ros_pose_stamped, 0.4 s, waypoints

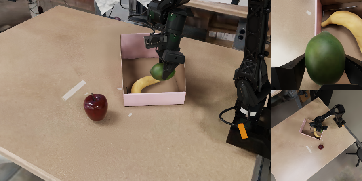R 277 -32 110, 2 34 -94, 56 -78 -27, 57. Camera 9 638 607, 38 -68 -63, -87 -49 2
pose: {position: {x: 0.2770, y: -0.0320, z: 0.1098}, orientation: {x: -0.943, y: -0.285, z: -0.060, w: 0.162}}
gripper: {position: 0.0571}

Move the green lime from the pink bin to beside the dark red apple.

pose: {position: {x: 0.2937, y: 0.1152, z: 0.0880}, orientation: {x: -0.970, y: -0.172, z: -0.077, w: 0.153}}
gripper: {position: 0.0440}
